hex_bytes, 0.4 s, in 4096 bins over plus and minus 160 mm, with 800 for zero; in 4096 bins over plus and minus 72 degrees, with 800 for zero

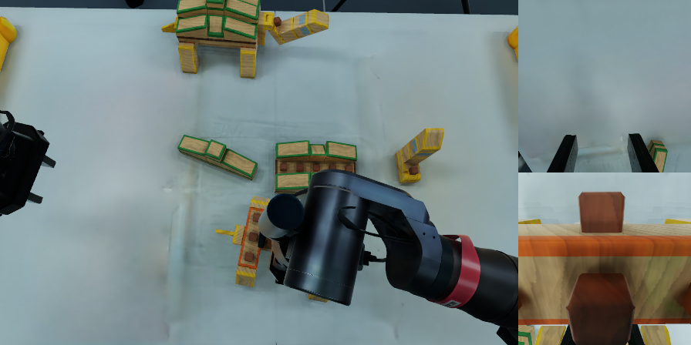R 54 565 39, -9 100 1, -19 0 -98, 31. L -329 471 130, 0 100 0, 18 0 98, 47. Camera 623, 1 96 29, 100 -1 0

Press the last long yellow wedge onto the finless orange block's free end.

81080F8FE7F48037F5FFF7F97F9803800800800005
